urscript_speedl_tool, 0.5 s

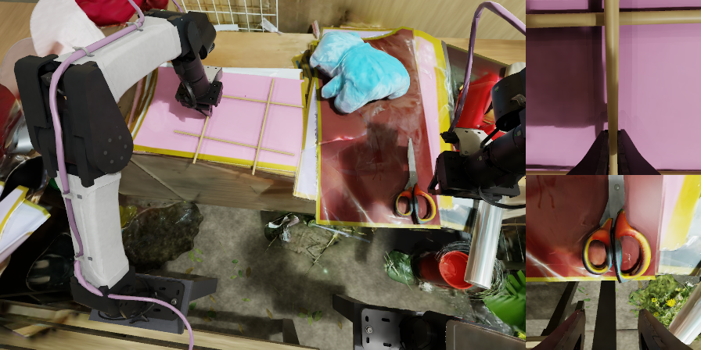R 317 452 140, 0 100 -1, 99 0 -16, 33. L -180 532 397, -2 100 1, 98 2 -19, 5. Camera 585, -5 93 37, 100 6 0

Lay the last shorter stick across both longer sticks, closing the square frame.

speedl(in_tool([0.000, 0.000, 0.000, 0.00, 0.00, 0.00]), a=5) # right
rq_move(160) # right
speedl(in_tool([-0.001, 0.000, 0.003, 0.01, 0.01, 0.01]), a=5) # left
rq_move(255) # left
